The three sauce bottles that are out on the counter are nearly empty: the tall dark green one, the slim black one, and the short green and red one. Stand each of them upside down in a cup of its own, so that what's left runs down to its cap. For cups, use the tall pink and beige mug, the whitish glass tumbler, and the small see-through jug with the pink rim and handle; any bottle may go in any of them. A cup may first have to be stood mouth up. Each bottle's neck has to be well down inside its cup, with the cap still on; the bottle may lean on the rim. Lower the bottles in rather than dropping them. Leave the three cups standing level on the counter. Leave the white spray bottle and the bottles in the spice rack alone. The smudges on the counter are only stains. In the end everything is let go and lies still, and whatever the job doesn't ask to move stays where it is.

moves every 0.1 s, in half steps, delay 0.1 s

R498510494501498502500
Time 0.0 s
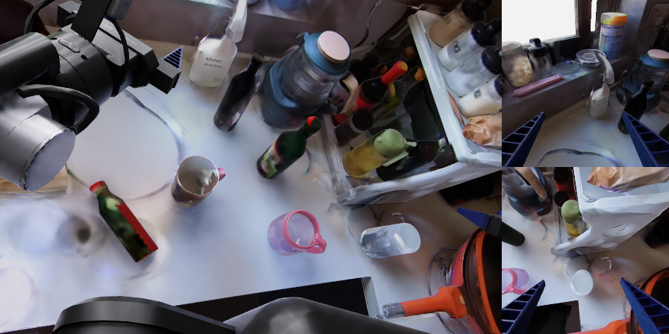C559 R654604295498582557600501503104e676547195 L502606351544529585589497455104e453610235

R497520490499498504500
R494548479496494509500
R490568472496490514500
R489596464486484508500
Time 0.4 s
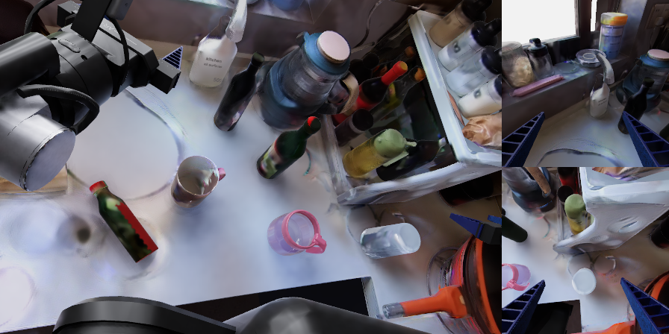C559 R653613292490582557599506508104e676548194 L502606351544529585589497455104e453610235

R489612464482476501500
R496600464476474490500
R503582466474476483500
R503550480483480484500
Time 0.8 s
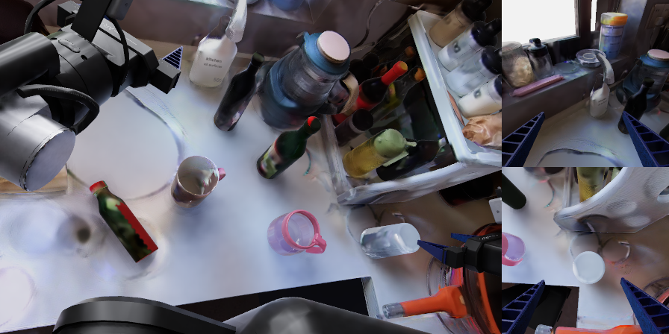C559 R652632285487590541597503526104e676546198 L502606351544529585589497455104e453610235

R502532487489488491500
R503514495494494495500
R501506498
hold
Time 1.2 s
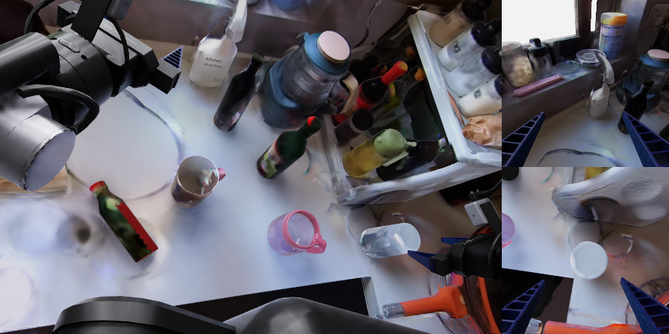C559 R652636283488593536595500531104e677543204 L502606351544529585589497455104e453610235

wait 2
R501512504
R502522508
R506548515
R508568521
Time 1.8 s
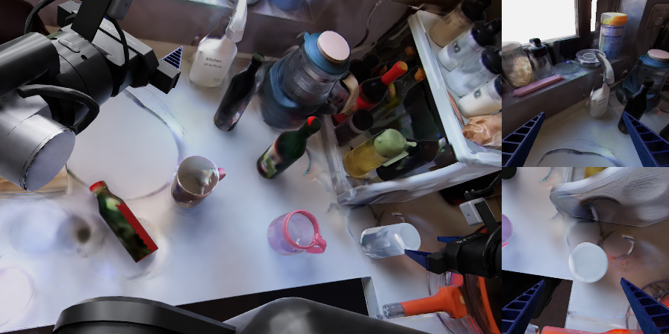C559 R652641286488592537595500531104e677542210 L502606351544529585589497455104e453610235

R503572518
R497566518
R496550514498500501484
R498536509498500501484
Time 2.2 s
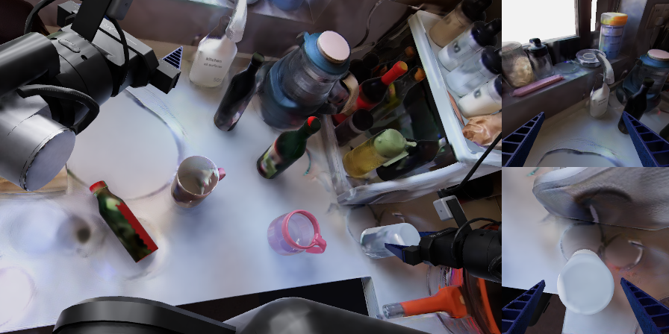C559 R651654290488593536595500531097e676540223 L502606351544529585589497455104e453610235

R502518506499500498460
R502506499499500498460
R500502500500500500460
R499500498500500500460
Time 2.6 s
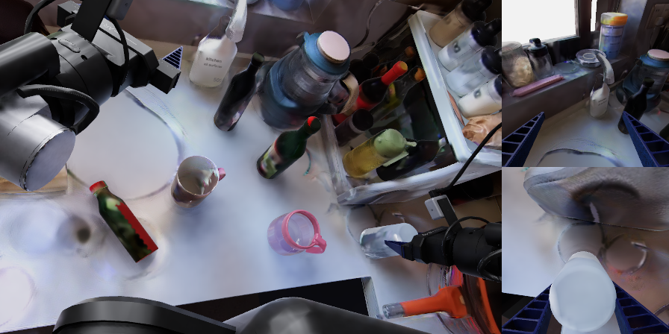C559 R652656291489593536595500531066e675540227 L502606351544529585589497455104e453610235

R499500498500500500460
R499502498498500501460
hold
hold
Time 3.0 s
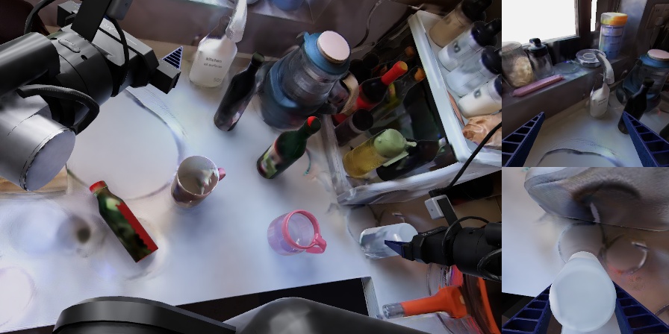C559 R652656291488593536595500531066e675540227 L502606351544529585589497455104e453610235

hold
hold
R501488498 L513502494496502495500
R501476498 L523506487493504490500
R487446504508510512490 L554512470483508476500
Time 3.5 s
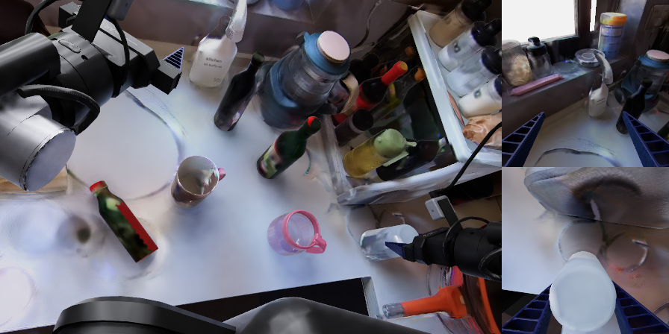C559 R652654289489593534595500531066e676540222 L504606350546529584588493454104e453611235

R470424505514518525490 L578516459475512466500
R443418506520534548490 L604516443468518455500
R421418508524548568490 L619518430460520449500
R414424511522552577490 L624516424453520447500
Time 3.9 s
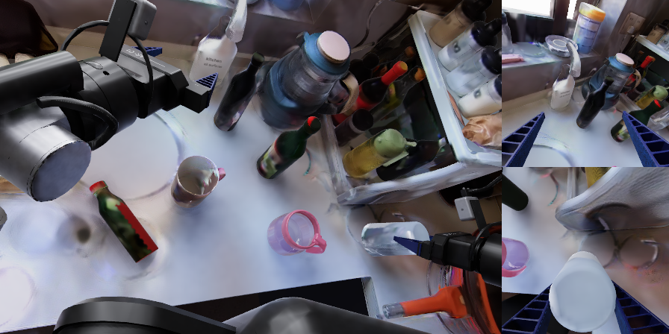C559 R641639289469581550595531508066e677545205 L524610339564530571575454452104e457614236

R410432514519550580490 L623512422449522448500
R405438517513544582490 L621508421446522449500
R400438523510540585490 L618508420443522448500
R399440532509532589490 L614506419440522451500
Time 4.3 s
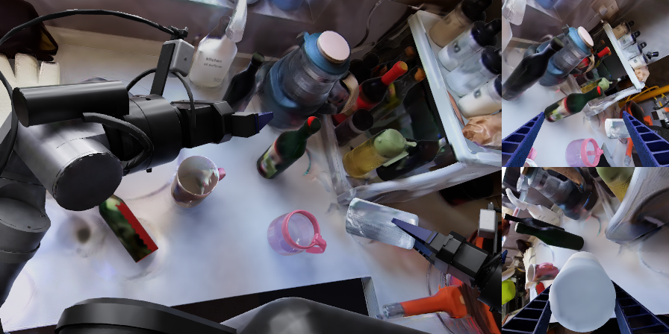C559 R622626293450550571559580486066e674560189 L549612323584524548542415469104e464620237

R398444536508524591490 L610506420435522454500
R413452536506514579490 L594502431444520464500
R428460531505508567490 L579502442450518471500
R455474524503506545490 L553502460465514481500
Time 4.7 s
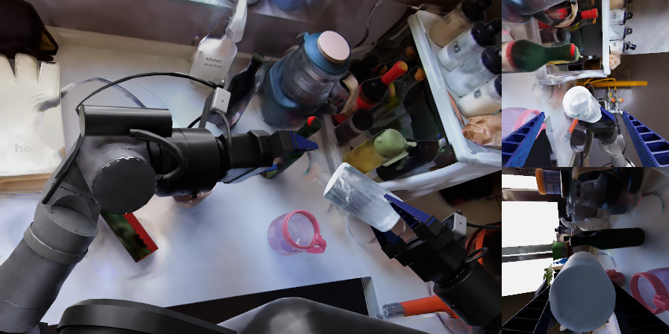C559 R604617299441514580503599485066e668586183 L569612308595515527514401506104e472625238

R471482515502504527490 L533504476478510490500
R488490508501502512490 L514502490490504495500
R495494506 L505500496
R499496504
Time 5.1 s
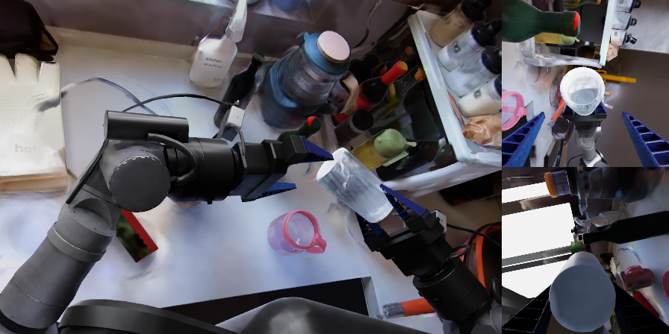C559 R601615301441507581491598485066e663595184 L573612305597512522509401514104e475626238

R499494502
R501494502
R501494502
R501496502
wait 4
L511502501
L520504505499502498500
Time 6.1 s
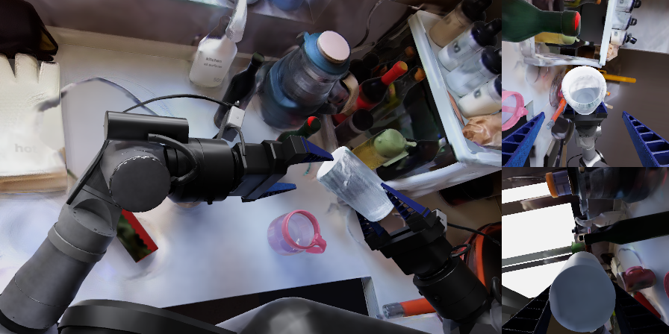C559 R601615301441506581491599485066e663595184 L573613305597512522509401514104e476627240

L543508512497506497500
L562512521496506495500
L566508518
L562506513
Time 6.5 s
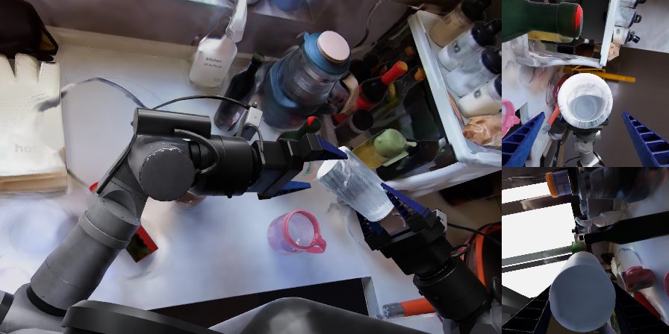C559 R601615301441506581491599485066e663595184 L584615308598510518507402516104e481628245

L546502507500500500491e510498528
L532502503500500500491e497496526
L515504502501500502460
L504502501500500500460
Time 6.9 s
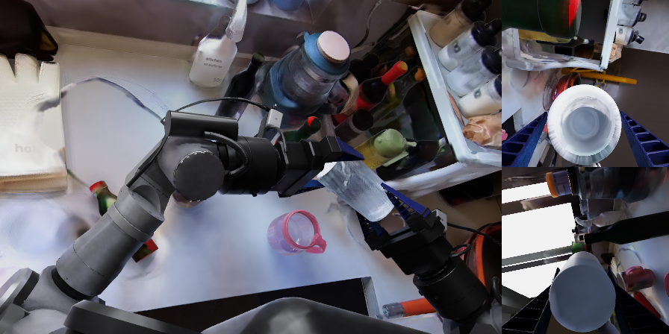C559 R601614301441506581491599485066e663595184 L592615309598510518507402516082e484628249

L499502502502500499460
L499504502502500501460
L499502502501500502460
L499502502501500502460
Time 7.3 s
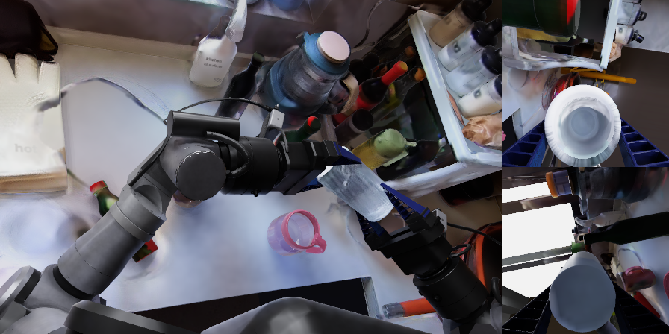C559 R601615301441506581491599485066e663595184 L592615309598509518506402516074e484628249

hold
hold
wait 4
R500500500500500500531
R500500500500500500531
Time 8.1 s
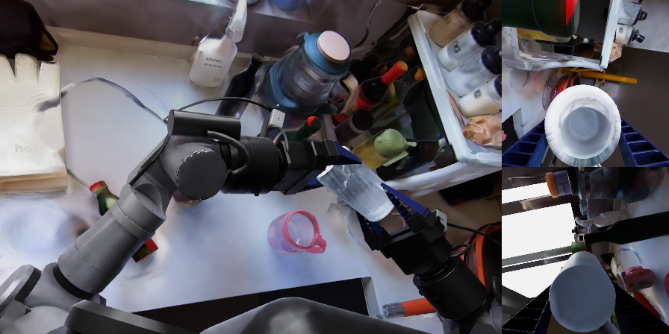C559 R601615301441506581491598485071e663595184 L592615309598510518507401516074e484628250

R500500500500500500525
R500502500500500500506 L503492497
L503492497
L503494497
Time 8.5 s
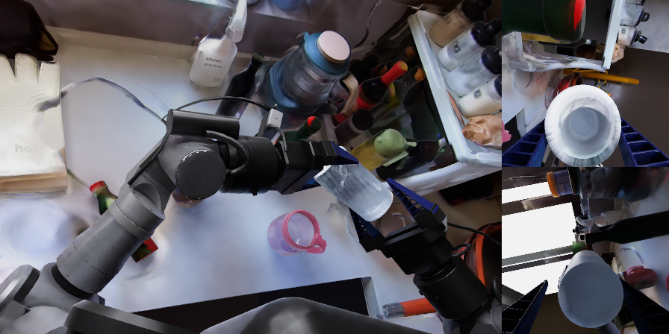C559 R600614301441506580490598486096e663596184 L591616310598511518508402516074e484628250

L501496498
R506502492
R512502484
R527500465 L507502494507502504490
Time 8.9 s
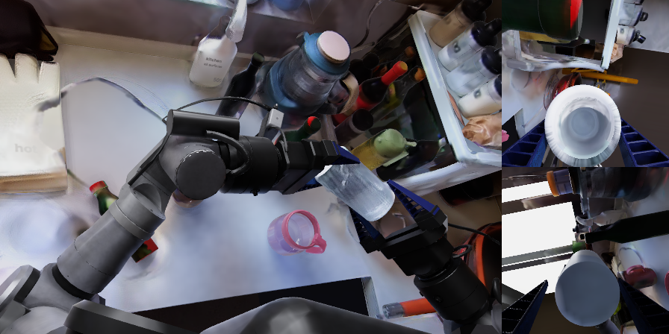C559 R601614300441506580491599486096e662594181 L591615309598510518507402516074e484628250

R539498449 L511504488515506508490
R553496432 L524512476534514515490e490490530
R564494419 L534520467548518523490e493488542
R575496414497504497500 L554534455561528532490
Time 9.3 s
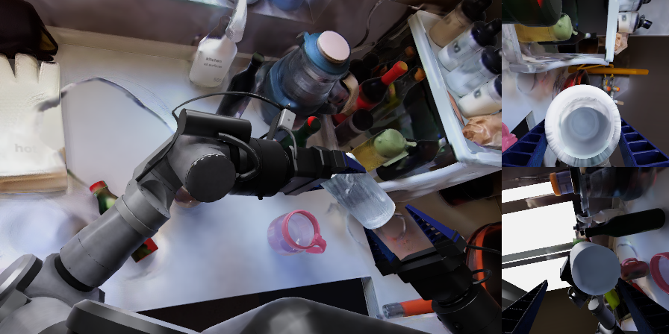C559 R611612286440505580490599486096e656588169 L596618306598517514518402493074e485627256

R577498413496506493500 L568536447570536534490
R578498417495508491500 L577544448570540534490
R579498421495510491500 L579552450568544532490
R574500447496512495500 L576554455568546532490
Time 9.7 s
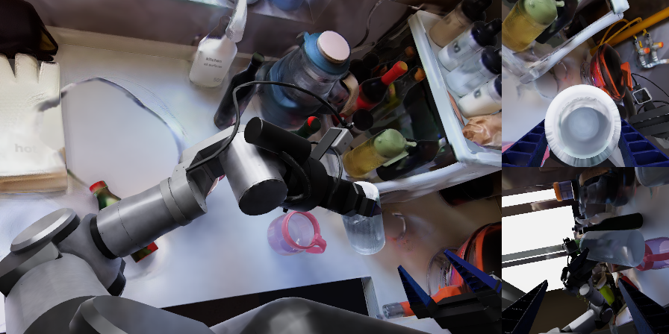C559 R626611269444510582495599484096e648580158 L611627295593537500530426440074e492622270

R571502471498514499500 L568556461570546534490
R563502502501516504500 L558552469570548534490
R558504527504518507500 L552550472568548534490
R540504530504512507500 L543540483558542529490
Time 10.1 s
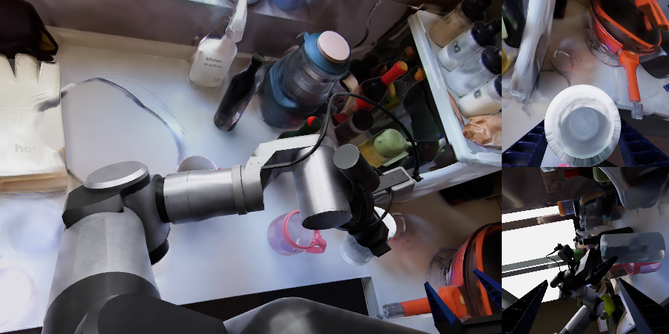C559 R639612268453508588491599486096e645579156 L624638287580560495514473405074e506614283

R525504520504508505500 L533532486548536523490e563442544
R514502511e493522504 L520522498534522517490e539452534
R505500503e492516500 L513514500524514510490
L506506505512506505490
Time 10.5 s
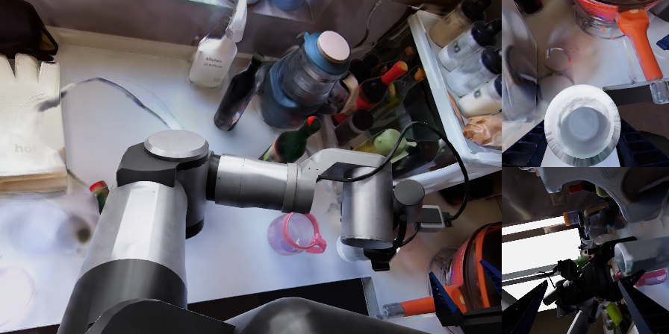C559 R642612270456506589488598487096e645583158 L629642284571570497497499400074e517605290

L499504504
L500502506
L499502504
L499502504
L497502505
L499500504
L499500504
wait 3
L498508501498498501490
L498516499496496501490
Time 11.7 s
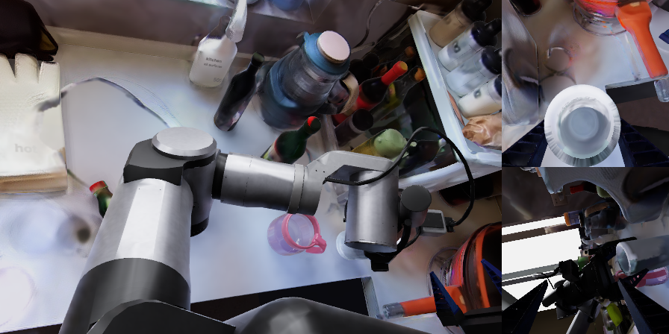C559 R642612270456506590488599488096e644584158 L629643285570571498497500400074e518605290

L499534496
L501548496e491504498
L498546494e492500502
L498536499
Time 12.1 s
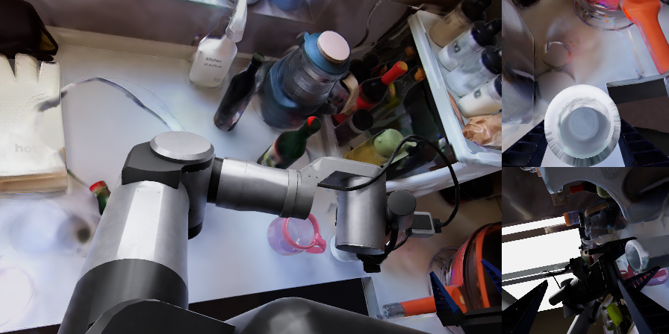C559 R642612270456506590488599488096e644584158 L629651285570571498498499400074e517606290

L501524498
L499520496
L501510496500502500528
L501504496500502500528e501488510
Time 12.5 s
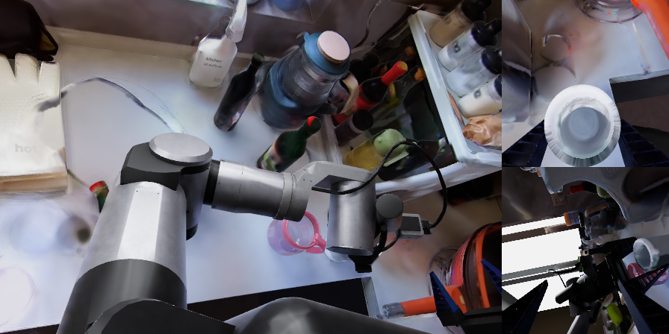C559 R642612270456506590488599488096e644584158 L629654285570571498498499400077e516606290

L501502496498500501523e501488510
L498506499501500502505
L499504496
L499504496
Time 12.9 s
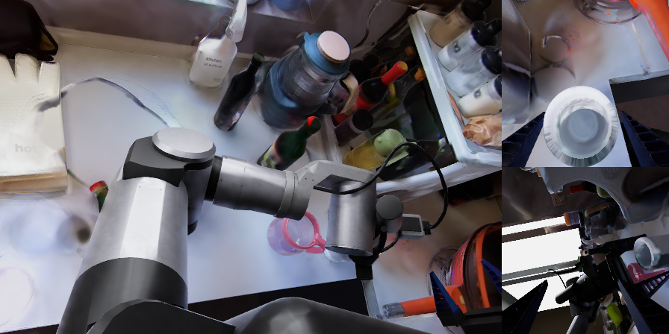C559 R642612270456506590488599488096e644584158 L629654285570571498498499400100e516605290

L499504496
hold
hold
hold
